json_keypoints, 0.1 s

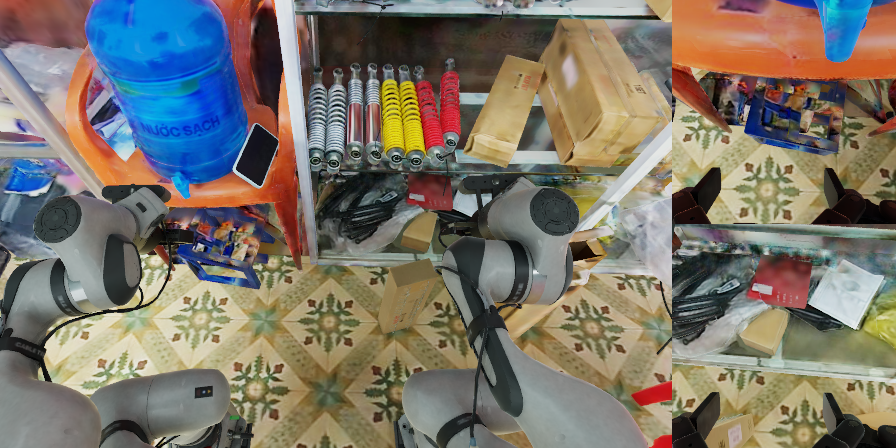R 354 -347 409, 49 0 -87, 2 -100 1, 89. L 347 345 396, 46 -1 -89, -1 -100 1, 89. Camera -119 -43 1143, 56 0 -83, -1 -100 -1
{"right": {"points": [295.3, -346.4, 513.9, 352.8, -292.1, 408.5, 355.0, -401.2, 410.0]}, "left": {"points": [292.5, 347.0, 502.9, 346.4, 290.8, 396.5, 347.9, 400.0, 395.6]}}

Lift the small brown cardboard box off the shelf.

{"right": {"points": [294.5, -338.7, 515.5, 353.2, -286.0, 409.9, 349.1, -395.2, 409.6]}, "left": {"points": [291.5, 341.5, 502.4, 341.9, 284.5, 394.7, 346.8, 393.6, 394.7]}}
